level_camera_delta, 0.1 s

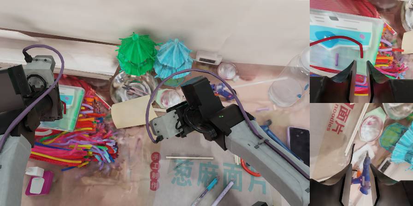R 98 690 282, -34 85 39, -35 -50 79, 30. L -270 626 271, 0 75 66, 100 1 -2, 17. Camera 798, 0 91 41, 100 0 0

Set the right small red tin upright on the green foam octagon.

R502484500501500501501 L500500500500500500501
